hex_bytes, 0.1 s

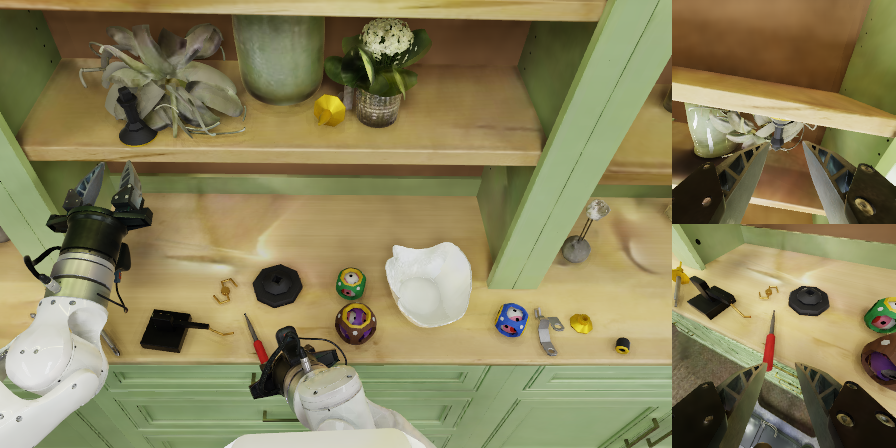R -73 855 404, -31 73 60, 89 1 45, 37. L -318 543 561, 1 -16 99, -99 17 4, 40. Camera 909, 2 76 65, 100 -2 0

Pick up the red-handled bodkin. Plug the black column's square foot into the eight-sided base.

82C7CA80B7F57F180496D7DA7DC8408147D586A8D3
